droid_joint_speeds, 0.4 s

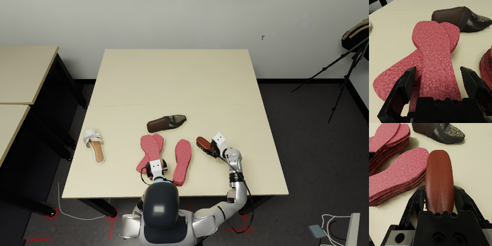R joints -51 -62 10 17 34 43 57, 377 -203 143, 58 58 -57, 70 -72 -1, 43. L joints -28 8 -26 -33 -41 52 73, 324 75 83, 91 20 -37, 21 -98 -1, 71. Camera -108 -47 1121, 55 -3 -84, -3 -100 2

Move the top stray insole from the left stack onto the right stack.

[0.00, 0.00, 0.00, 0.00, 0.00, 0.00, 0.00, 0.70, 0.10, -0.03, -0.03, 0.07, 0.20, -0.10, -0.16, 0.12]
